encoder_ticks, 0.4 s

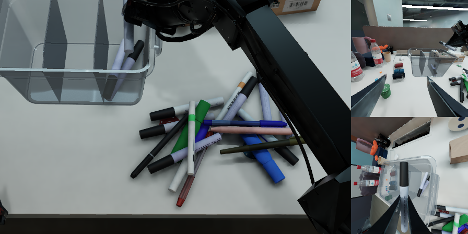R joints 34 132 137 -49 -15 40, 488 67 209, 41 59 -69, 13 -79 -60, 15. L joints -1 2 1 2 0 0, 250 300 178, 100 -1 -1, -1 -100 0, 88. Camera 0 1 847, 44 -1 -90, 2 -100 2
2431,3549,3609,1486,1878,2499,15,2040,2069,2063,2076,2047,2051,88

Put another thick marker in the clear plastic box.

2441,3565,3585,1539,1905,2514,0,2040,2069,2063,2076,2047,2051,88
